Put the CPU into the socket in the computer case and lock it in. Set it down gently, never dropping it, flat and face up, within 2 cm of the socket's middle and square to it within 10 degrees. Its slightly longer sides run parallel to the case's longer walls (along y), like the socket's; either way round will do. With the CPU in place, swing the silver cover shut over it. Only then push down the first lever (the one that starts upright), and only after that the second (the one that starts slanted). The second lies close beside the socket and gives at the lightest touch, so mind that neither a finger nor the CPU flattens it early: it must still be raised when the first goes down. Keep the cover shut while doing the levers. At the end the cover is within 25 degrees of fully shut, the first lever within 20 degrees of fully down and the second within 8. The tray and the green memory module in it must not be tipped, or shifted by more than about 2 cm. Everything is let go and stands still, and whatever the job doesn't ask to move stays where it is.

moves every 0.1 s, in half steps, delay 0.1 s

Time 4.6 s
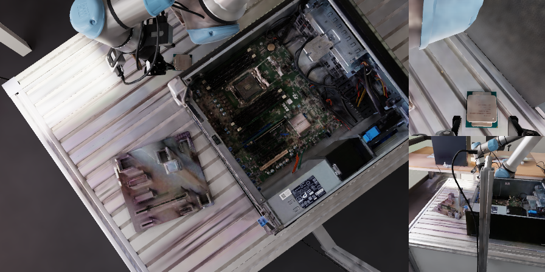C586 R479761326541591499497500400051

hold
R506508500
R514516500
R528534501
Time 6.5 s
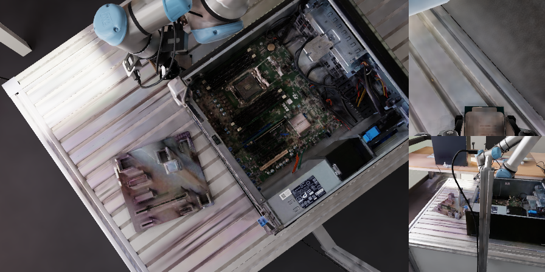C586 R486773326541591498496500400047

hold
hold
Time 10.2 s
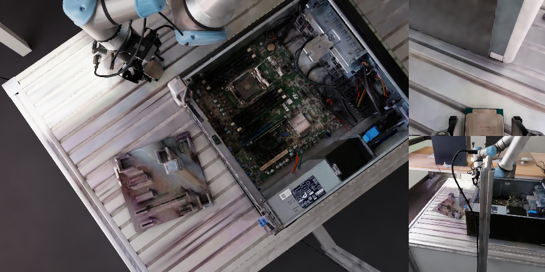C586 R467771320535591480451500413058

R494474494498418510500
R493480496498414510500
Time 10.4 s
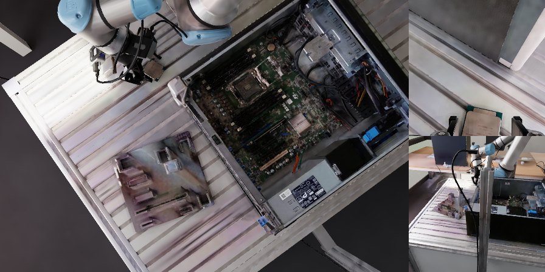C586 R466767319536593489478498403058

R494482497498414510500
R493482496498412510500
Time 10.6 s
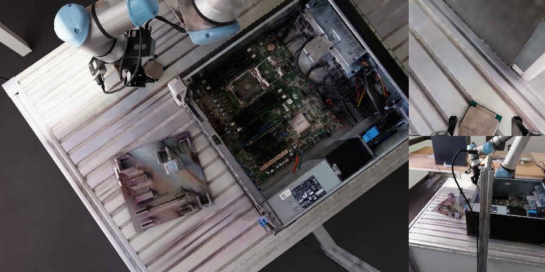C586 R466766319535593496498497400058

R494484494498414510500
R494484494497412511500
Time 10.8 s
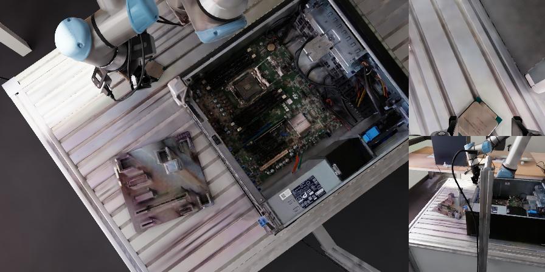C586 R465764319531595508533497406058

R492484494497412511500
R492484494497412511500
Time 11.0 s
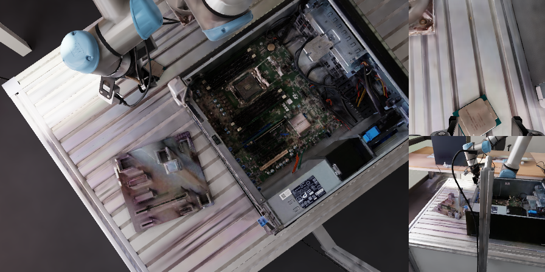C586 R465763318524596514558497419058

R492488494497428508500
R494490494498442507500
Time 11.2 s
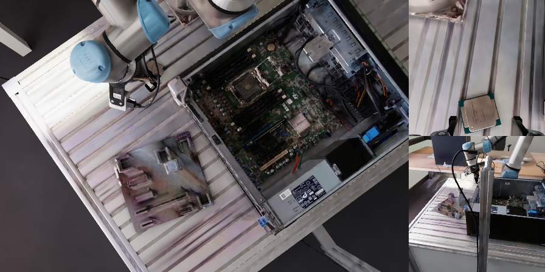C586 R464762318519597518573498432058

R494494497500470503500
R497496497501488501500
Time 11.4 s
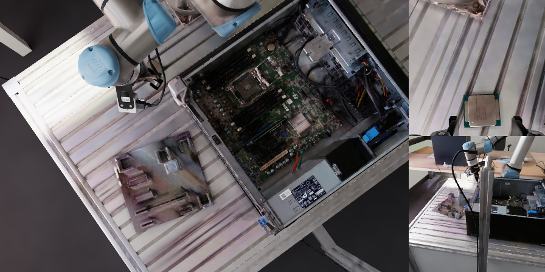C586 R464761317514597520583500445058

hold
hold
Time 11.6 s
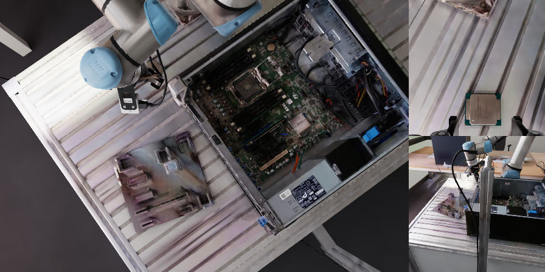C586 R463761317513597521585500447058

hold
hold
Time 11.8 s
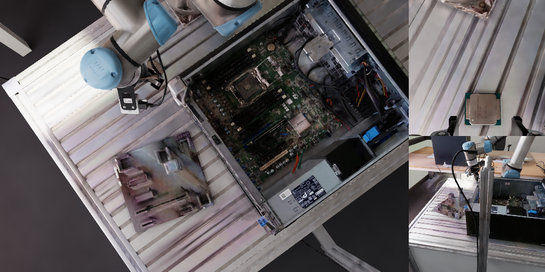C586 R463761317513597521585500447058

R503510506
R507520510
R511540517
R514550520
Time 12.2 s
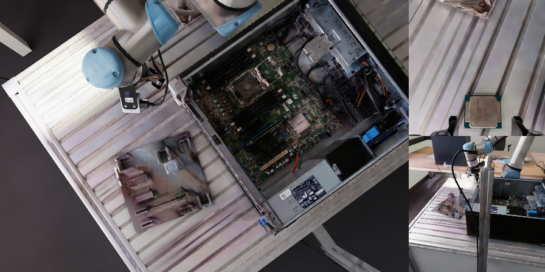C586 R464763318513597521585500447058

R512552519
R508546514
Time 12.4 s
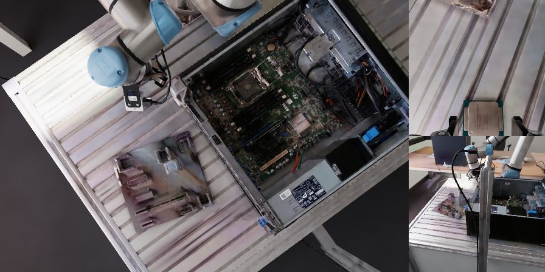C586 R466769320513597521585500447058

R503534509
R503524506
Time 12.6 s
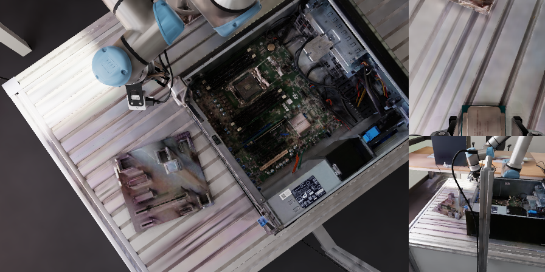C586 R466772321513597521585500447058

R503510503
R503504503
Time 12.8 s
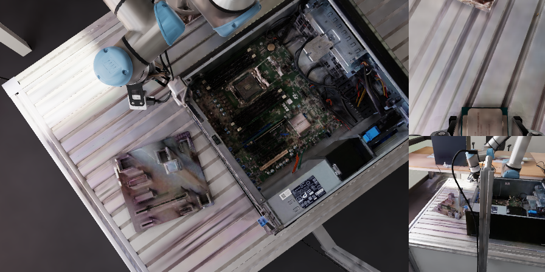C586 R466774321513597521585500447058

hold
hold
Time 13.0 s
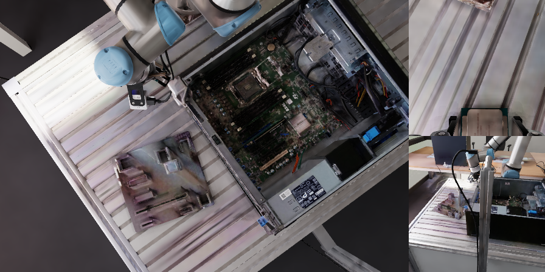C586 R466774321513597521585500447058

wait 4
R500502500500498500495
R499504499500498500495
R499506499
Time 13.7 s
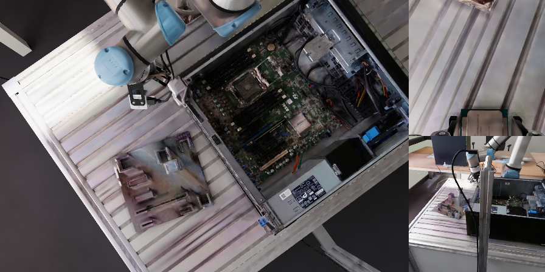C586 R466774322513597521585500447055

R499506499
hold
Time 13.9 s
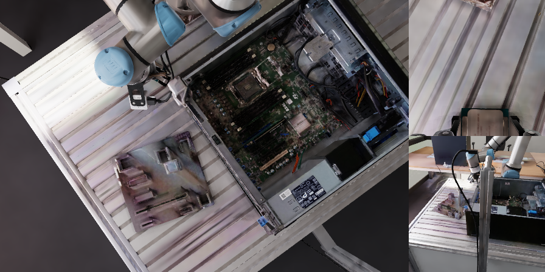C586 R466774322513597521585500447053

hold
hold
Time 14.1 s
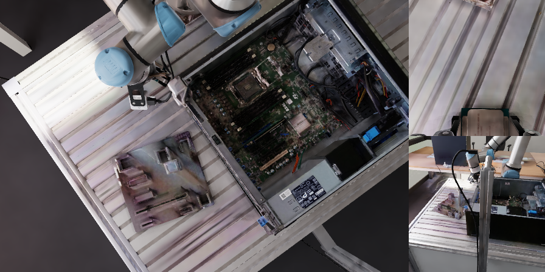C586 R466774321513597521585500447053

hold
R500500500500500500460
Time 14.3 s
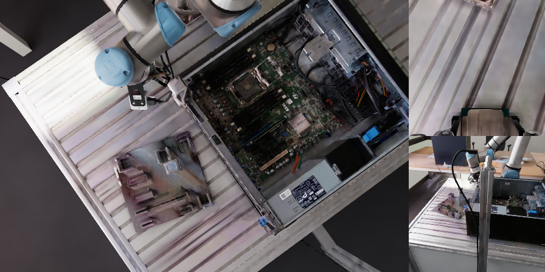C586 R466775321513597521585500447053

R500500500500500500460
R500500500500500500460
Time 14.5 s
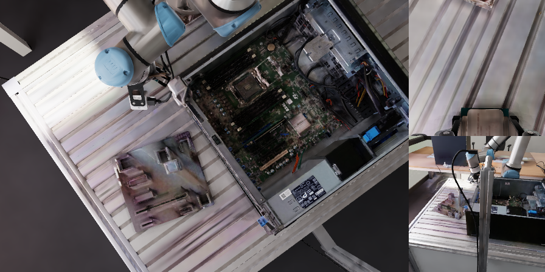C586 R466775321513597521585500447052

R500500500500500500460
R500500500500500500460
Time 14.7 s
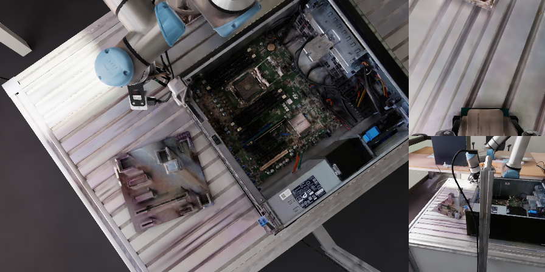C586 R466775321513597521585500447051

hold
R500488500
R499476501500496500490
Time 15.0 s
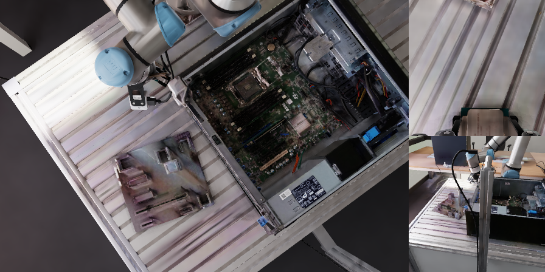C586 R466774322513597521585500447051

R496440501499490501490
R494416500499486501490
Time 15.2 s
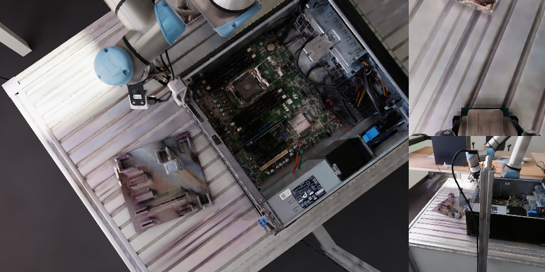C586 R466772322513597521586500449051

R494380500499482501490
R493366501500480500490
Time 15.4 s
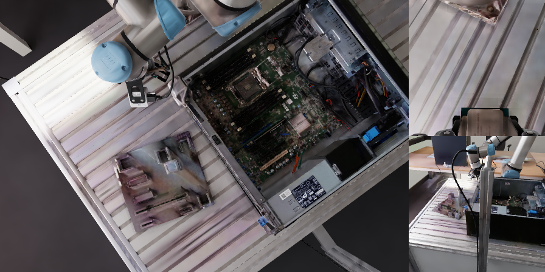C586 R466761322511597522589500454051

R493352501500476500490
R494354503500476500490
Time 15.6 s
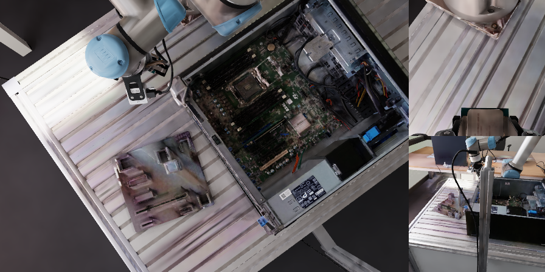C586 R465747322510597523592500461051

R511370497500474500490
R526388495500472500490
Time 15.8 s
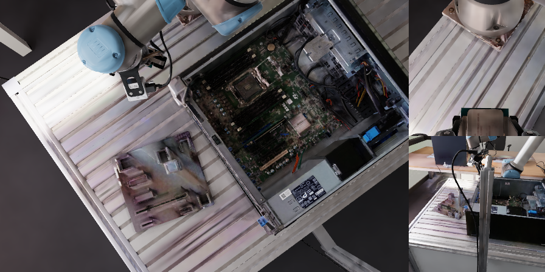C586 R465737322508597523594500466051

R553420485500468500490
R570438483499466501490
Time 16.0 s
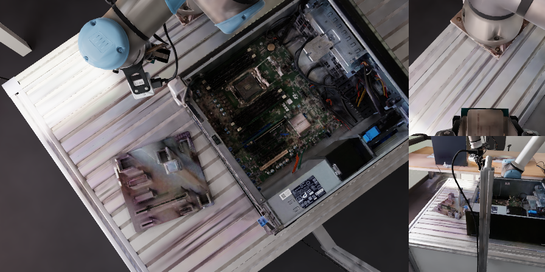C586 R468728322506597524597500475051

R604468475499460501490
R624482470500456500490
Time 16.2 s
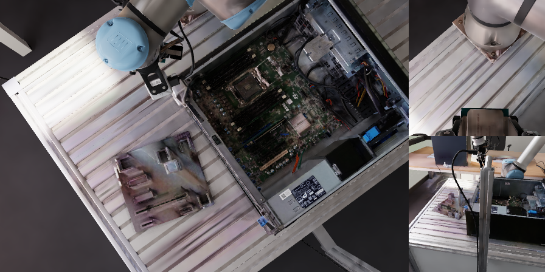C586 R475723320503597524599500487051

R641496464500454500490
R641496464500454500490
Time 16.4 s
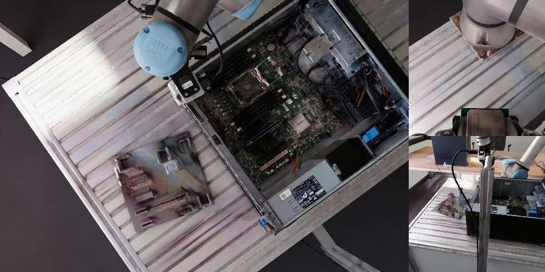C586 R490722316499597525600500505051

R642498463499454499490
R642498463499452499490
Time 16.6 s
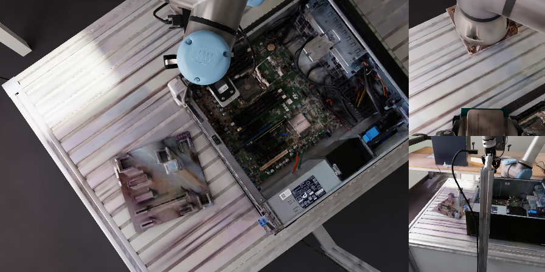C586 R503722313495597524598500520051

R627510467500456500490
R614522471500460500490
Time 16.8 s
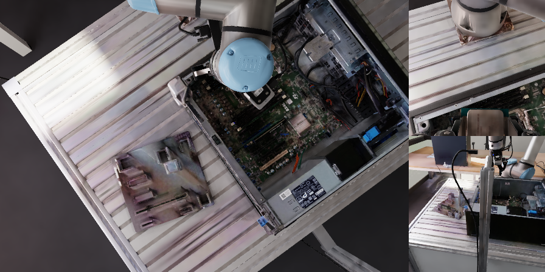C586 R516722310492597523594500534051

R584548480500468500490
R565566487500472500490
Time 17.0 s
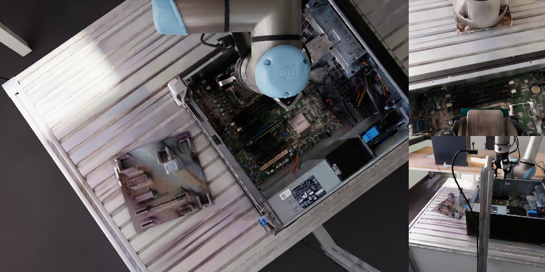C586 R525726308489597522589500545051

R533600499500478500490
R514620503500482500490
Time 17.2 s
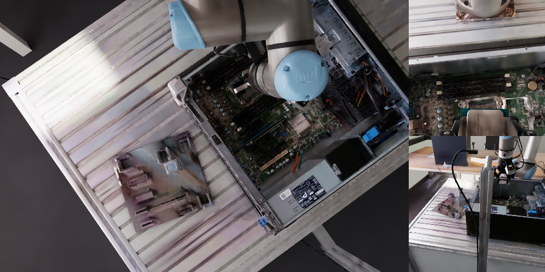C586 R528732307488597521587500550051

R498628507500486500490
R497620508500488500490
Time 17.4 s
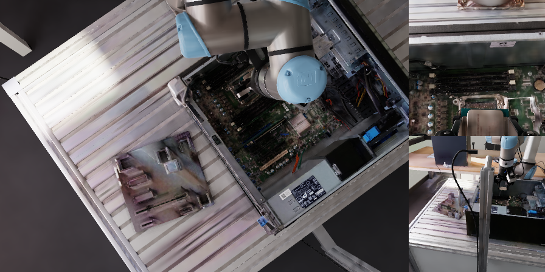C586 R529746308487597520583500555051

R494598508500492500490
R496580507
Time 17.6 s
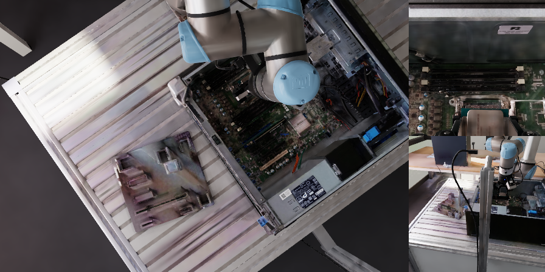C586 R528754308486597520582500558051

R496554504
R497542503
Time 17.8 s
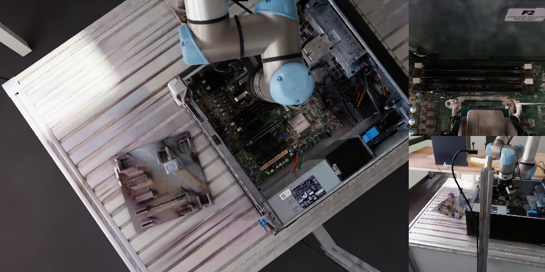C586 R528761309486597520581500558051

R499520501
R500510500
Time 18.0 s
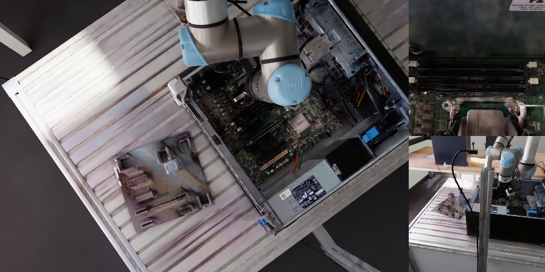C586 R528764309486597520581500558051

hold
hold
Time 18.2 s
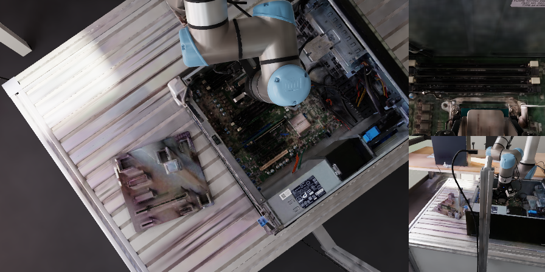C586 R528765309486597520581500558051

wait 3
R501502499
R501504499
R501506499
R501504499
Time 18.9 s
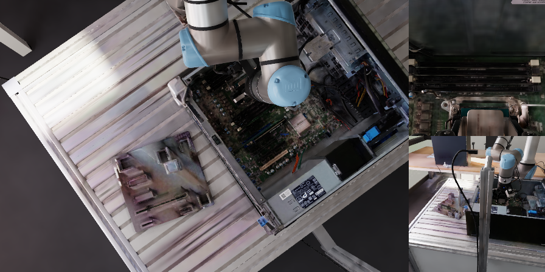C586 R528765309486597520581500558051

R501504499
R501504499
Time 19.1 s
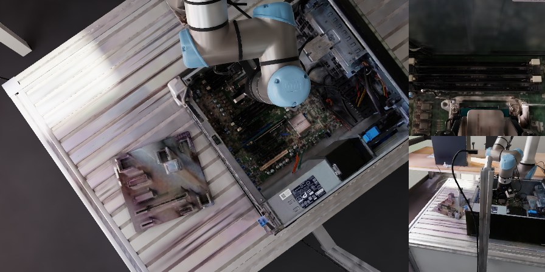C586 R528766309486597520581500558051

R500506500
R500506500
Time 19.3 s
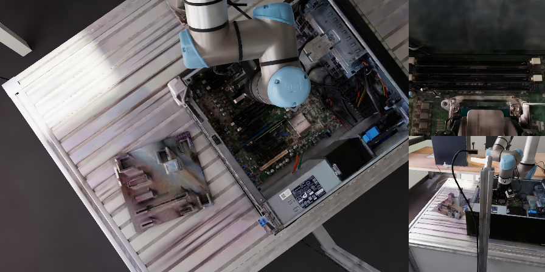C586 R528766309486597520581500558051

R500506500
hold
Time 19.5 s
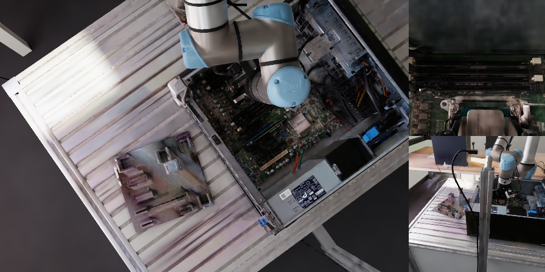C586 R528767309486597520581500558051

hold
R500502500
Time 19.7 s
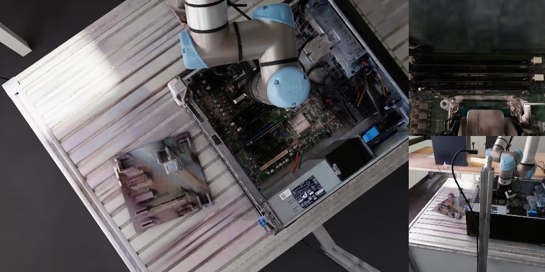C586 R528767309486597520581500558051

hold
hold
R500500500500498500514
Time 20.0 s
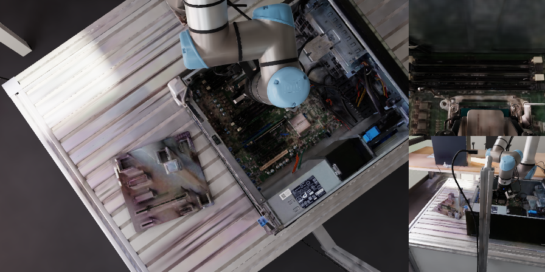C586 R528767309486597520581500558051

R500500500500498500507
R500500500500498500507
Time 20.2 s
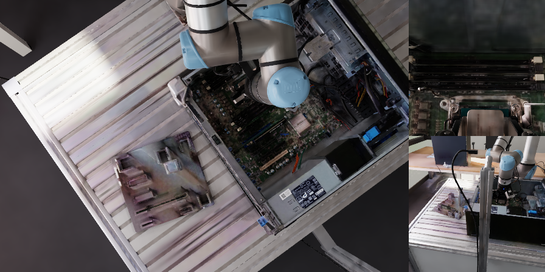C586 R528767309486597520581500559056

hold
hold
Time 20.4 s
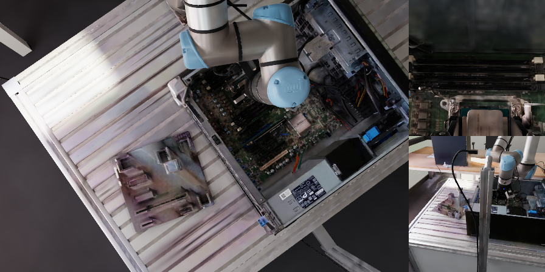C586 R528767309486597520581500559058

hold
R500488500
R501476499
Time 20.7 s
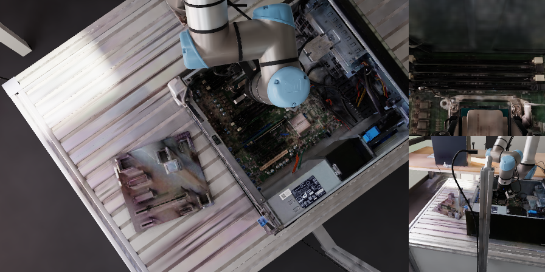C586 R528767309486597520581500559058

R504448499499500499470
R510432499497500497470
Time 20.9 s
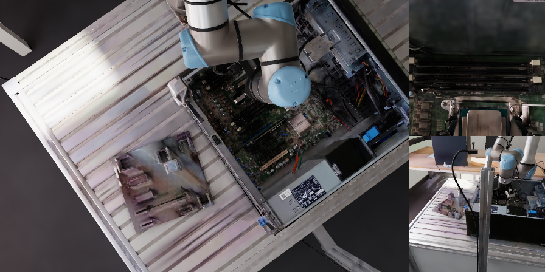C586 R528763309486597520581500559056

R523420506493502496471
R532422513490502493487
